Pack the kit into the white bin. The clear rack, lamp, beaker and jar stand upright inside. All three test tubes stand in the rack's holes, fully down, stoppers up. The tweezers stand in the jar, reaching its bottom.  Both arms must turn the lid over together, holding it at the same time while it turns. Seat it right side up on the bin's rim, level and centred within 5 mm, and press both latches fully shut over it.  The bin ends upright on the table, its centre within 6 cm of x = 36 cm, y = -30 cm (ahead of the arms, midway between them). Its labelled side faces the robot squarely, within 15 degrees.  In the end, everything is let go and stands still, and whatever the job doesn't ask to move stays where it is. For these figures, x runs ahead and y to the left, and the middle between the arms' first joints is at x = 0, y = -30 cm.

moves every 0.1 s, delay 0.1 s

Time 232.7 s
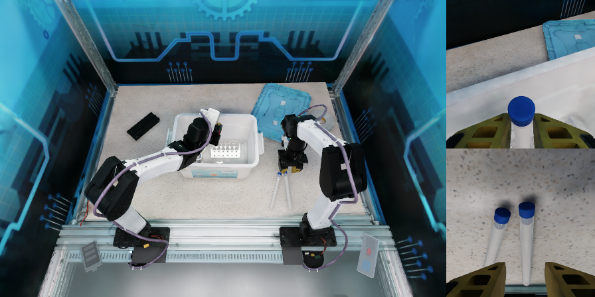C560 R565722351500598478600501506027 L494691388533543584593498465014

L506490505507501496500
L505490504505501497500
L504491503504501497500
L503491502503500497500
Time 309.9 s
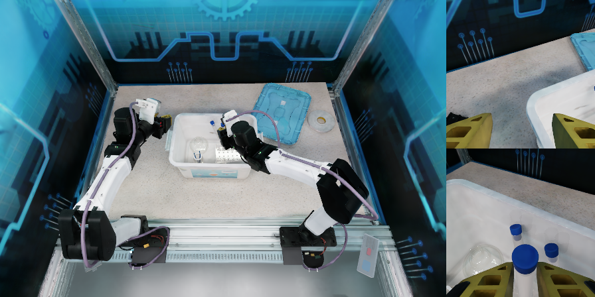C560 R501691380454540579585494552014 L446672385536537586593498463043

R505485495495500496500
R506480495496500497500
R505478495497500497500
R505479495497500497500
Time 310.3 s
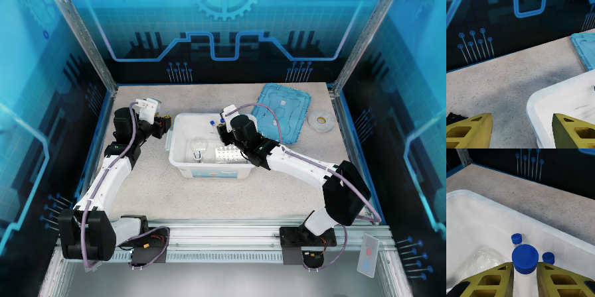C560 R501683380454541579585494552014 L446672385536537586593498463043

R505482495497500497500
R506483494497500497500
R507487493495500496500
R508489492494500494500
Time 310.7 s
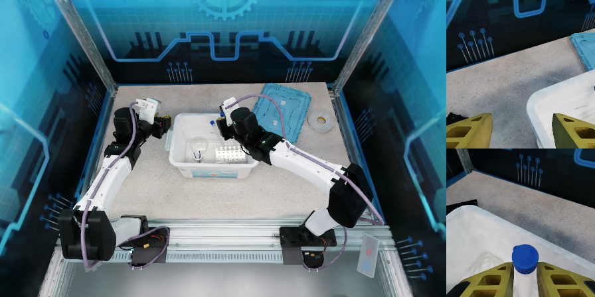C560 R501675380454541579585494552014 L446672385536537586593498463043

R511482489491501494500
R513474487489502494500
R519468483484505497500
R524471480480508499500
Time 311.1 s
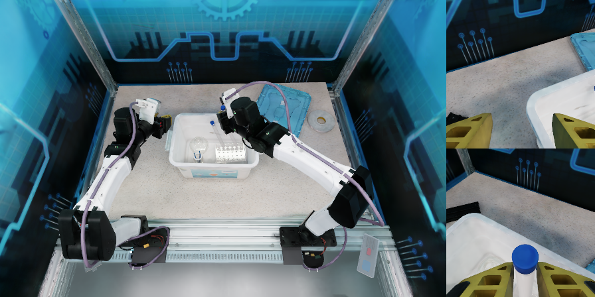C560 R502663379455544578585495552014 L446672385536537586593498463043

R531487476474510500500
R536504474470512500500
R540518471467512499500
R544523471466513498500
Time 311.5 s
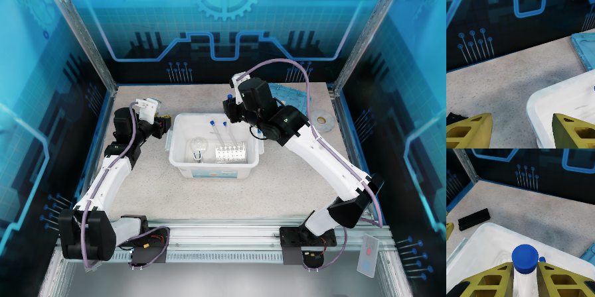C560 R508647373457551574589509546014 L446672385536537586593498463043

R546524471466513498500
R545524471468512499500
R544529474469511499500
R543531475471511499500
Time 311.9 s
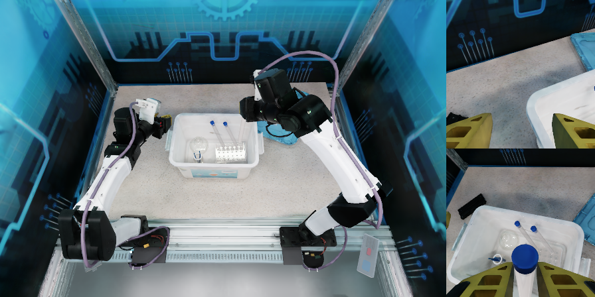C560 R520644367462566565592522532014 L446672385536537586593498463043

R539530478475509499500
R535526480479508499500
R531525480482507499500
R529526480483506499500
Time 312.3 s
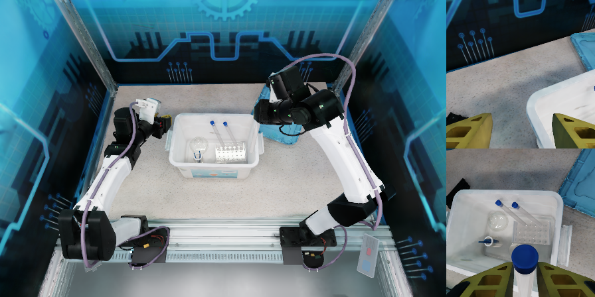C560 R531649364468577555595527518014 L446672385536537586593498463043

R528532480482506499500
R527539481480506498500
R525543482480506497500
R522543482480506497500
